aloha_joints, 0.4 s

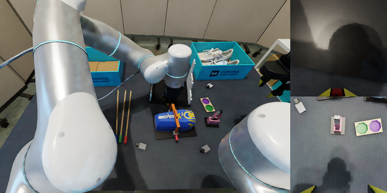R joints -93 126 15 119 -81 -12 -4, 507 -503 293, 0 0 -100, 100 -2 0, 61. L joints 141 26 -8 102 71 42 -164, 613 -129 39, 0 0 -100, 6 -100 0, 13. Camera 141 35 736, 61 -2 -79, -3 -100 0
[2.457, 0.446, -0.144, 1.783, 1.237, 0.729, -2.869, 0.16, -1.631, 2.205, 0.270, 2.084, -1.418, -0.205, -0.071, 0.71]

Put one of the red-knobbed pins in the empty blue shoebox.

[2.363, 0.661, -0.167, 1.821, 1.133, 0.554, -2.555, 0.00, -1.631, 2.205, 0.270, 2.084, -1.418, -0.205, -0.071, 0.72]
